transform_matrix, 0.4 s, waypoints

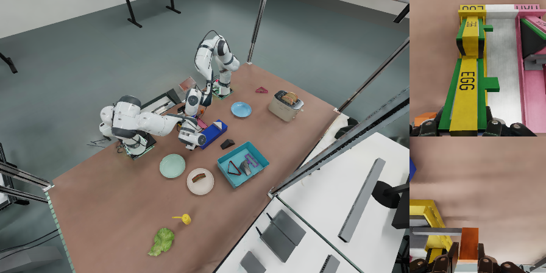R 197 -181 68, -73 5 -69, -7 -100 0, 24. L 167 -98 130, -27 0 -96, 4 100 -1, 44. Camera 871 -572 1204, -40 38 -83, 68 73 0
right matrix: 0.685 -0.069 -0.725 0.197 -0.051 -0.998 0.048 -0.181 -0.727 0.004 -0.687 0.068; gripper: 0.024
left matrix: -0.962 0.041 -0.270 0.167 0.042 0.999 0.004 -0.098 0.270 -0.007 -0.963 0.130; gripper: 0.044

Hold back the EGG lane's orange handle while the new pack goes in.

right matrix: 0.706 -0.046 -0.707 0.217 -0.034 -0.999 0.031 -0.183 -0.708 0.002 -0.707 0.066; gripper: 0.000
left matrix: -0.962 0.036 -0.272 0.167 0.036 0.999 0.004 -0.094 0.272 -0.006 -0.962 0.109; gripper: 0.004
